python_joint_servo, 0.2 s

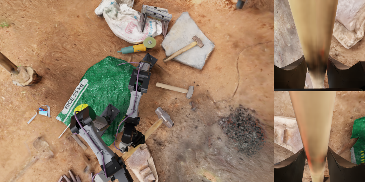R joints -20 77 65 -64 27 79, 232 -375 266, 4 -50 -87, -97 17 -14, 37. L joints -68 123 78 3 -27 34, 284 -203 161, 67 -43 -60, -72 -18 -67, 32. Camera 160 -84 1160, -10 14 -98, 81 58 0
right.servo_j([-0.357, 1.352, 1.135, -1.119, 0.472, 1.371])
right.gripper.move(0.037)
left.servo_j([-1.184, 2.147, 1.357, 0.044, -0.477, 0.598])
left.gripper.move(0.032)

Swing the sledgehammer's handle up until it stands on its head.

right.servo_j([-0.354, 1.357, 1.131, -1.118, 0.476, 1.381])
right.gripper.move(0.075)
left.servo_j([-1.174, 2.163, 1.359, 0.039, -0.476, 0.595])
left.gripper.move(0.000)
